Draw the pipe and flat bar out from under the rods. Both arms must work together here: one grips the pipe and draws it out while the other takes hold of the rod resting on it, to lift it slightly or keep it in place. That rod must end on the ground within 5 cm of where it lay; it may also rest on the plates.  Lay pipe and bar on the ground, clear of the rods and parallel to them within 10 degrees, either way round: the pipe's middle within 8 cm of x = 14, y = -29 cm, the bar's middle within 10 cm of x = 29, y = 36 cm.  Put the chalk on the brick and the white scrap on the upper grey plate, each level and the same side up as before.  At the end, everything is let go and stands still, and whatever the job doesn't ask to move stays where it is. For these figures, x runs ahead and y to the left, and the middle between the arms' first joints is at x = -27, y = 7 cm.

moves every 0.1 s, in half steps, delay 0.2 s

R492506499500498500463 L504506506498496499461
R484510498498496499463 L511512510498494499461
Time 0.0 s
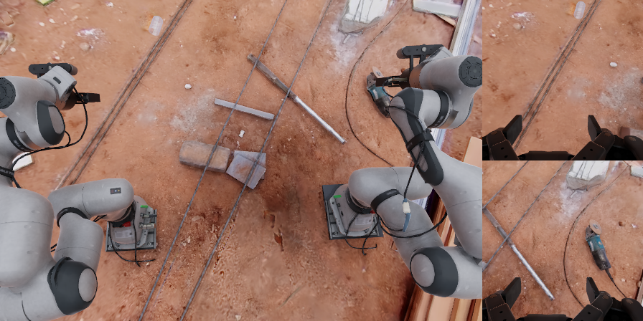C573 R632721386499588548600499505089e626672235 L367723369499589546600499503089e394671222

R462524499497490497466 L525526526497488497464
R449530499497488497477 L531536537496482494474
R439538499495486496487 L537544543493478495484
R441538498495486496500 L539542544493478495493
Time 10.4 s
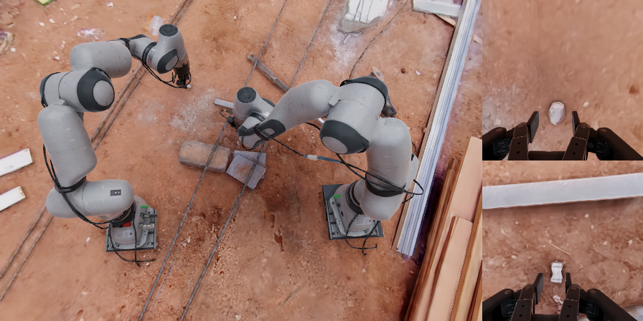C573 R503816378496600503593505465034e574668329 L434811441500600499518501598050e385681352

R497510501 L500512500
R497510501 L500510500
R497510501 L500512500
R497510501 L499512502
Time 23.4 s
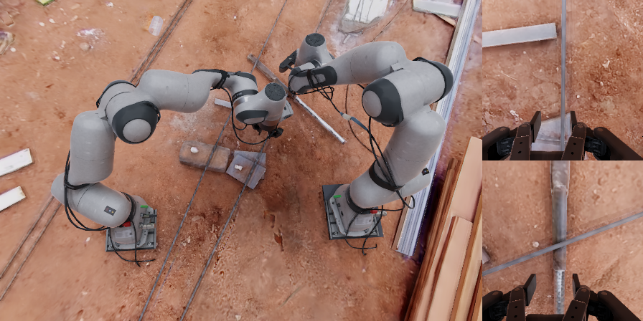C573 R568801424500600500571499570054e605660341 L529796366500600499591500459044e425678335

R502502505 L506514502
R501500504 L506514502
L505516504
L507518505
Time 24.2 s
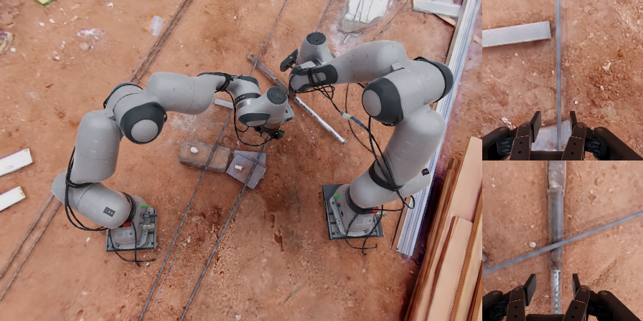C573 R569802425500600500571500570054e605660342 L531801366500600499591500458044e428681336

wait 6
R500508500 L501506498
R500516500 L503512499
R499534502 L503528497
R501542503 L504536499
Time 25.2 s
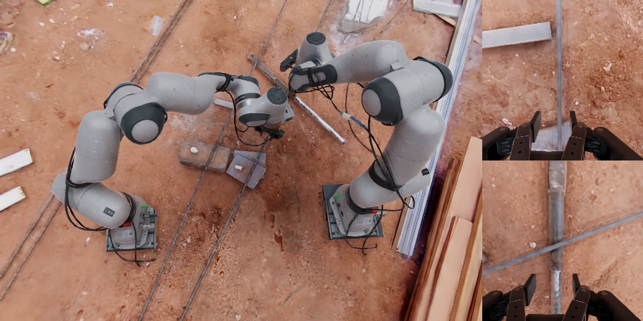C573 R569803425500600500571500570054e605661343 L530802366499600500591501458044e428682337

R501536503 L504530499
R503526503 L506522502
R501518503 L504516501
R501520503 L504518501
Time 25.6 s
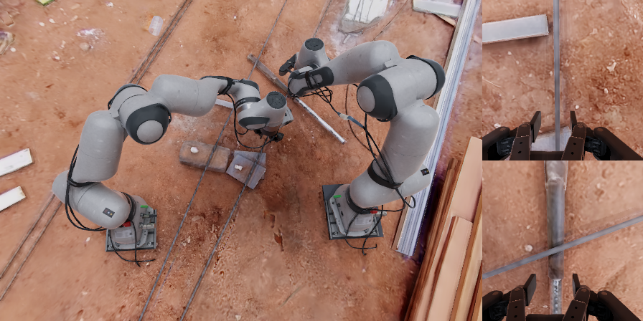C573 R568810425500600500571501570054e603664347 L531808366499600500591501458044e430685337

R501518503 L502516501
R501514503 L502512501
R501510503 L502510501
R501512503 L503512499
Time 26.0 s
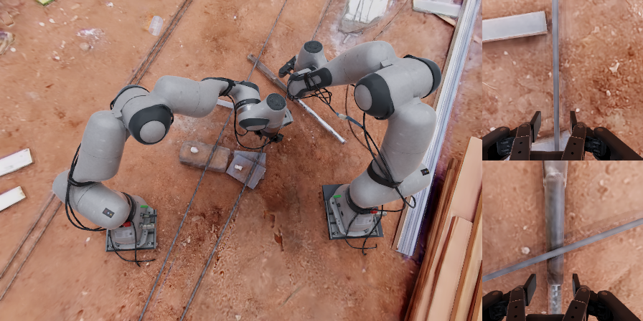C573 R569814425500600499571501570054e603666349 L531811366499600500591501458044e431686338

R501514503 L504514501
R501512503 L504510501
R501506503 L504506501
hold
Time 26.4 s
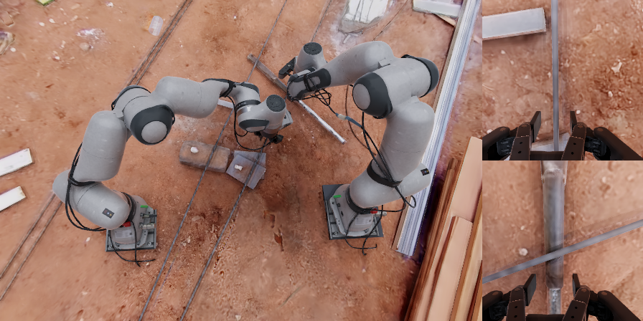C573 R569817425500600499571501570054e602667350 L531813366499600500591501458044e431687338

hold
hold
hold
R500498500500500500460 L500500500500498500460
R501500498500500500460 L500500500500498500460
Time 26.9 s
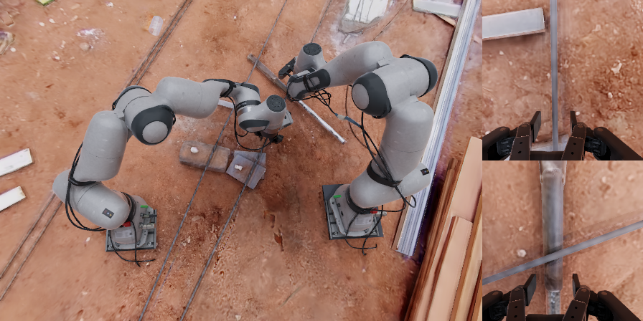C573 R569817425500600500571500570054e602667350 L531813366499600500591500458044e431688338

R501500498500500500460 L500500500500500500460
R500500500500500500460 L500500500500500500469
R499498502500500500470 L500500500500500500479
R499500502500500500473 L500500500500500500489
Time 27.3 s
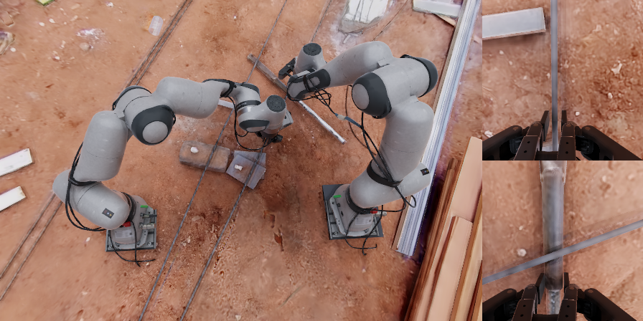C573 R569817425500600500571500570026e602667350 L531813366499600500591501459011e432688338

R499500502500500500473 L500500500500500500491
R499500502500500500473 L500500500500500500491
L500500500500500500491
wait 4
R499498502 L500494500
L500490500
R503496499 L500476500
R506492496500502500490 L500464500
R519488483500504500490 L500456500
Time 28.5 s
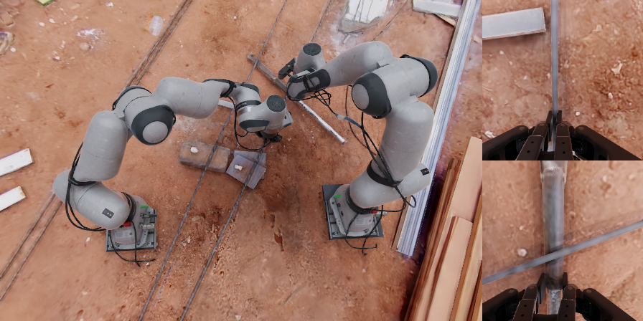C573 R569817425500600500571500570026e602667349 L531813366499600500591501459008e431687338

R529484472500506500490 L500454500
R539486457502506501490 L502466501
R541488451502506501490 L502478501
R540492453501512503490 L501482503
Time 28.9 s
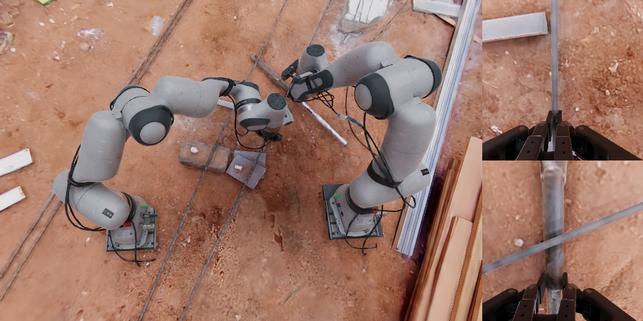C573 R574815421501600500573500568027e604665347 L531809366499600500591501459008e431685337

R538492459499518502490 L504482501
R527492472502528501490 L503484503
R517492476500534500490 L501490503
R512492479500536500490
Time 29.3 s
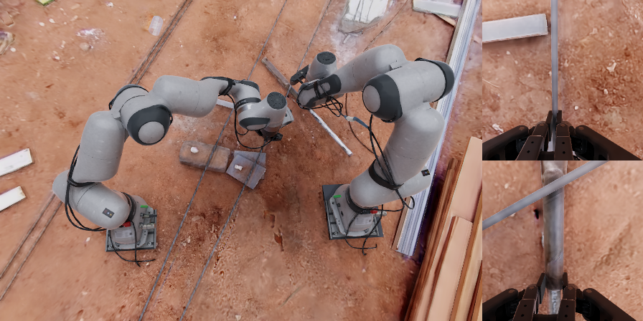C573 R582816413500600500582500557027e607661343 L531807366499600500591501459008e430685337

R515492482500536500490
R519492482502538501490
R518494479502538501490
R512494479500538500490
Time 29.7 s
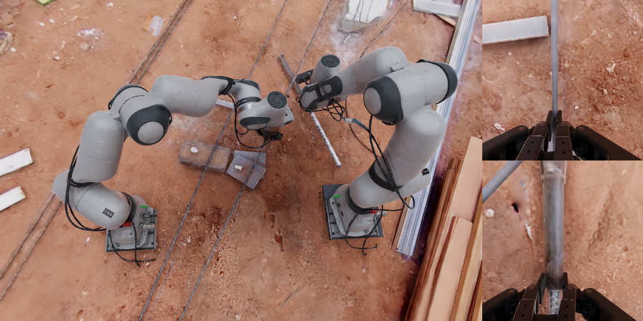C573 R585815410500600500595500533027e606659341 L531807366499600500591501459008e430684337

R509492482500536500490
R505494481500536500490
R506494479502538501490
R503496480502538501490
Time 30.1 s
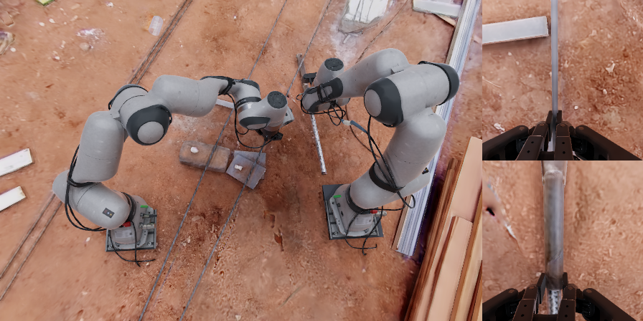C573 R587816406500600499600500505027e606658339 L531807366499600500591501459008e430684337

R501494481502538501490 L500502500
R502494482500536500490 L500508500
R505494481500536500490 L500514500
R504498482500530500490 L500520500
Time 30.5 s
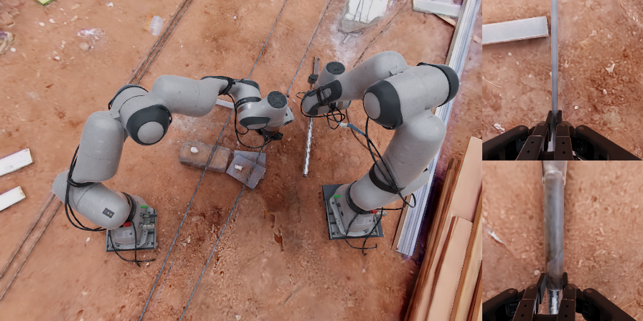C573 R588816403500600500597500477027e605657338 L531807366499600500591501459008e430685337

R503500486502522501490 L500522500
R499500491502514501490 L500518500
R500504494500508500490 L501514498
R499508496 L500514500
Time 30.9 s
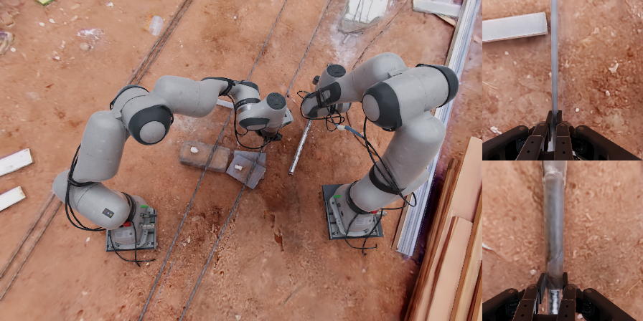C573 R589817401500600500592500461026e604657337 L531810366500600500591500459008e431686337

R501510496500504500490 L500516500
R499508496 L502516501
R499504496 L503512499
R497500497 L503506499
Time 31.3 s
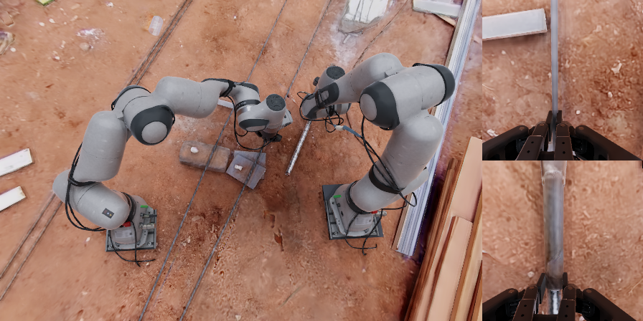C573 R589819401501600500591499458026e603658338 L531813366499600500591500459008e431687338

R497498497
R497498497
R497498497
R497498497
R499498496
R499498496
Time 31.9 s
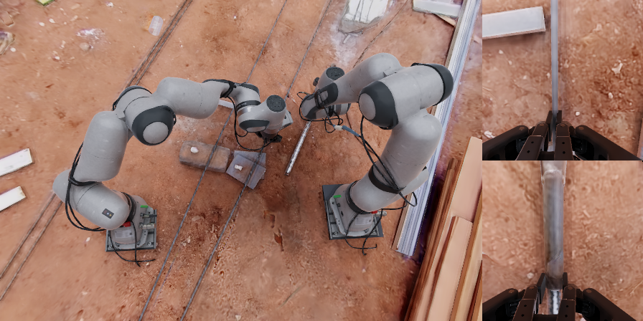C573 R589819401501600500591499458026e603658339 L531813366499600500591501459008e432688338

R499498497
R501498498
R502498501
hold
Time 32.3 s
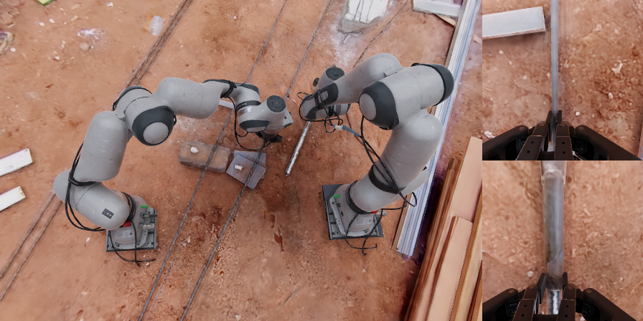C573 R589819400500600500591500458026e603658338 L531813366499600500591501459008e432687337

R500498500500500500525 L499502502501500498540
R500498500500500500525 L499500502501500498540
R500498500500500500525 L496502499500500500540
R501502496500500500517 L490510492497500503538
R503494497498500499508 L497496497496496499529
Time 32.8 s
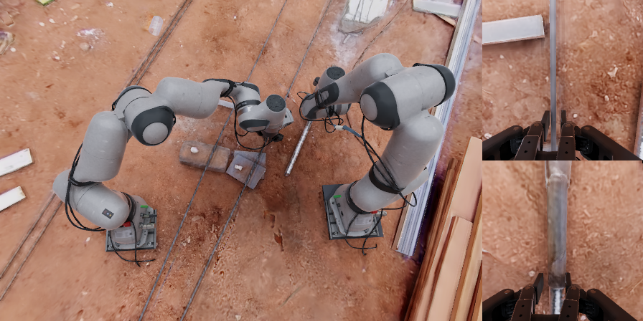C573 R589818401500600501591500458044e603658337 L531812366500600501591501459029e432687337

R501478498 L500480500496490499520
R500438500 L494452504496480499511
R501410496 L488432504496472501500
R502396494 L476422515494466498500
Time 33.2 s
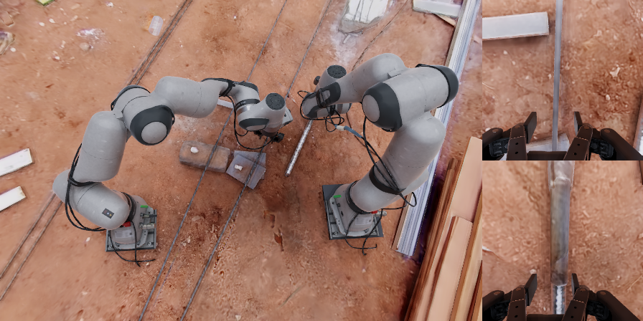C573 R589813401500600500591500459052e606655332 L532809367501600499594499467058e430684337

R504402495 L466428524492464497500
R503432497 L459454532492464497500
R501458496 L459470532492464497500
R501488498 L461490531492464497500
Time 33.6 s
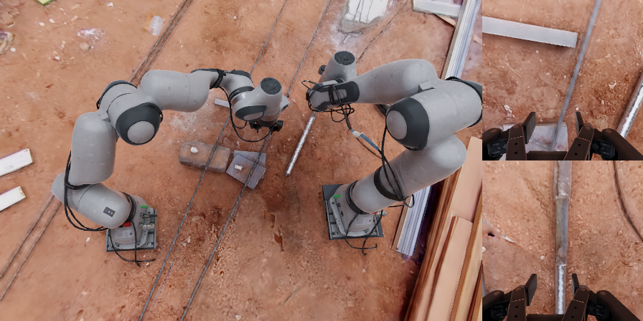C573 R589793401500600500591500459052e613648320 L526794372503600496600496493058e424676335

L460498534494466498500
L458504538494466498500
L462502535494464498500
L460500534495464496500
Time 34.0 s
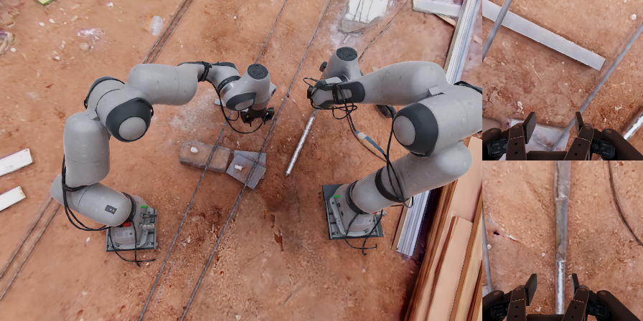C573 R589791400500600500591500458052e615647316 L518793380506600493598495520058e419673335

L459500536495464496500
L459502536493464495500
L459502536492464497500
L461502537494466498500
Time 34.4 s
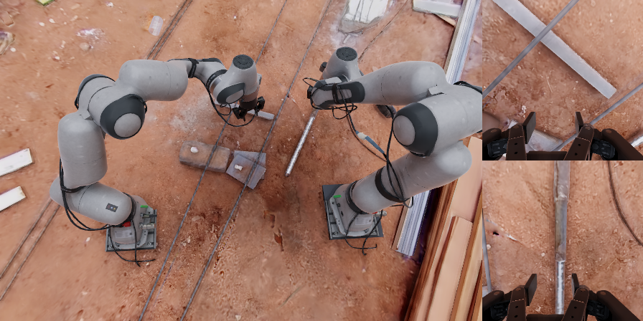C573 R589791400500600500591500458052e615647317 L510792388511599491589494546058e414671336

L462500535494466498500
L462500535494464498500
L459502536494464498500
L459502536495464496500
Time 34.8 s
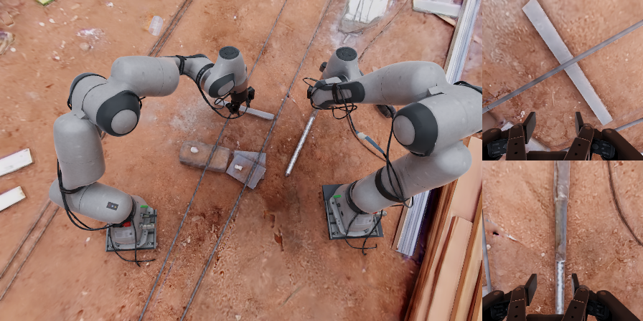C573 R589791400500600500591500458052e615647317 L502792397515598490573496568058e411670337

L462502535493464495500
L459502536494464498500
L461500537494464498500
L464502534494466498500
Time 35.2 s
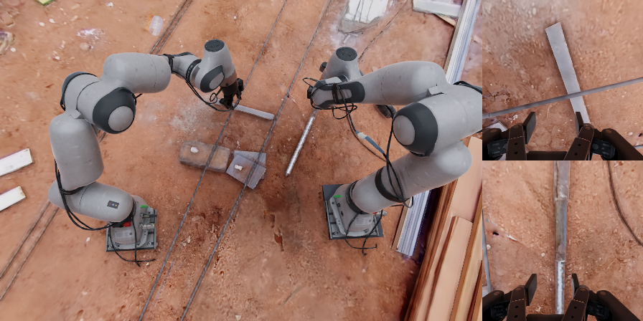C573 R589791400500600500591500458052e615647317 L494793405519598491552498585058e407669338

L462506533495468496500
L468526529496478499500
L478536520498488499500
L492532510498494499500
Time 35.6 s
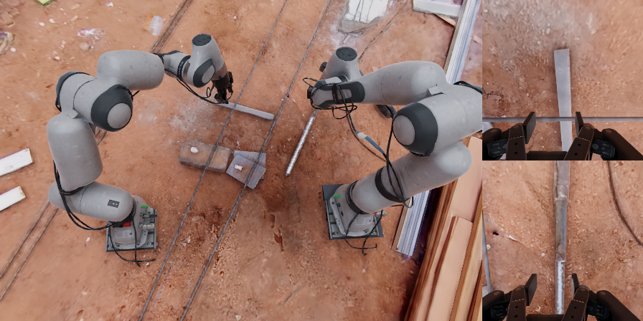C573 R589791400500600500591500458052e615647317 L486794412523597493532500595058e405669339

L497526509
L496522505
L496528505
L496524505
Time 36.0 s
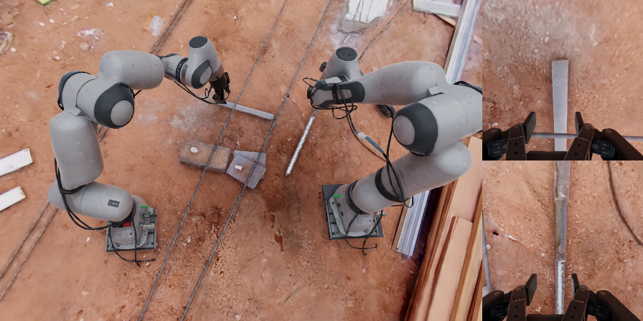C573 R589791400500600500591500458052e615647317 L485799414523597493529500596058e405672341

L497518503
L497512503
L497516503
L497518503
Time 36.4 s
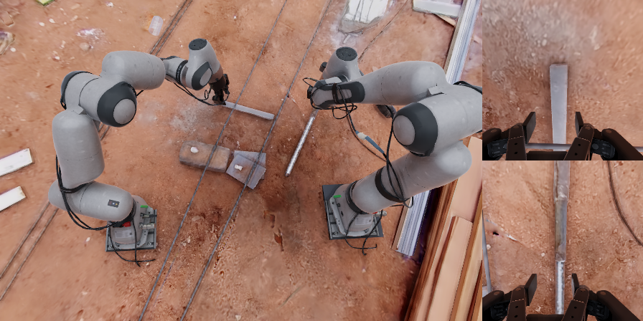C573 R589791400500600500591500458052e615647317 L484803415523597493529500596058e406674343

L497518503
L499510502
L499504502
hold
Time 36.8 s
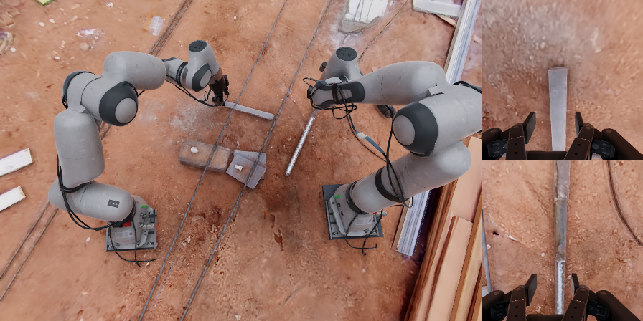C573 R589791400500600500591500458052e615647317 L483805415523597493529500596058e406675344

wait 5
L503506499
L504512499
L509526499500498500500
L510534502
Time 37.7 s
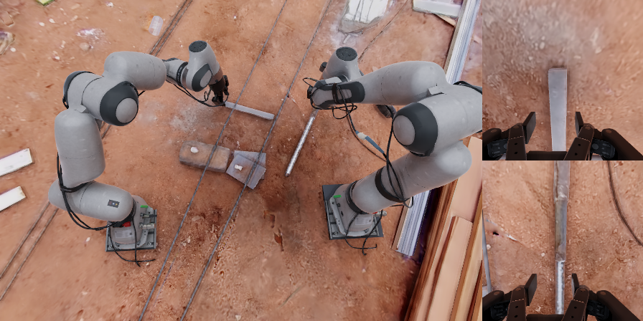C573 R589791400500600500591500458052e615647317 L484807415523597492529501596058e406676344

L508528501
L506520502
L504514501
L504516499
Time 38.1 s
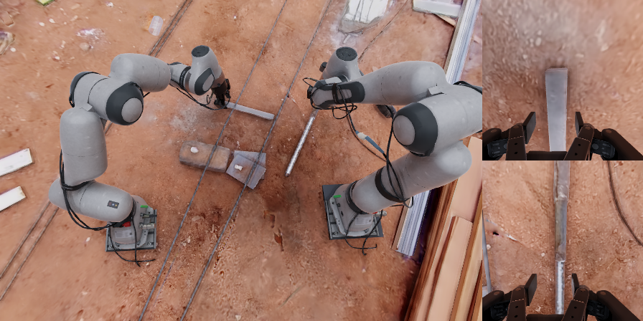C573 R589791400500600500591500458052e615647317 L485812415523597492529501596058e408679346

L506518500501498498500
L504514499
L502508501
L504508499
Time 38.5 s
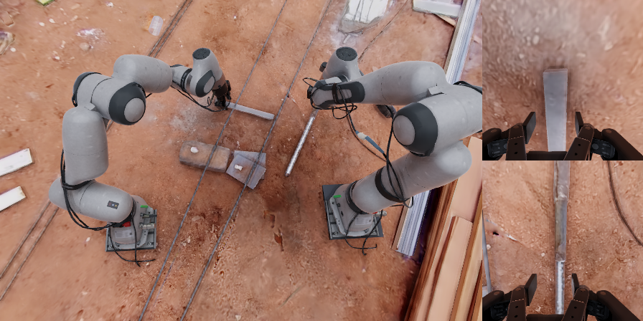C573 R589791400500600500591500458052e615647317 L486816415524597493528500596058e409681347

L504508499
L504508499
L501504503
hold
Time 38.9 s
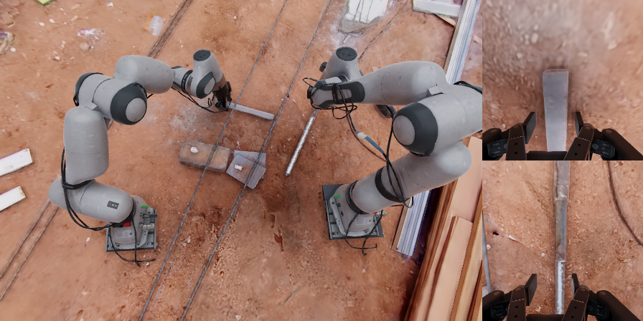C573 R589791400500600500591500458052e615647317 L486817414524597493528500596058e409682348

hold
hold
hold
L500500500500498500460
L500500500500498500460
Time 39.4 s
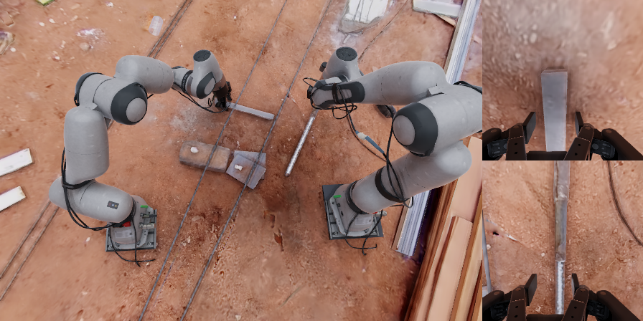C573 R589791400500600500591500458052e615647317 L486817414524597493528500596058e409682348

L501502498499500502460
L498504495499500502460
L498502493499500502465
L499502496499500502471
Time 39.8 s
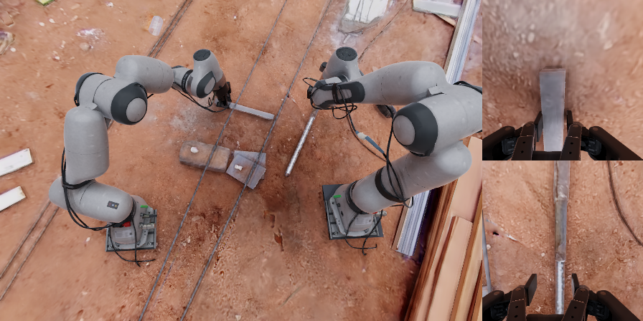C573 R589791400500600500591500458052e615647317 L487817415524597493527500596029e409682348

L499502496500500500471
L499502496500500500471
L499502496
L499502496
L499502496
L499502496
L498496495499500502490
L495492496
L485480499502504507490
L477470504503508510490
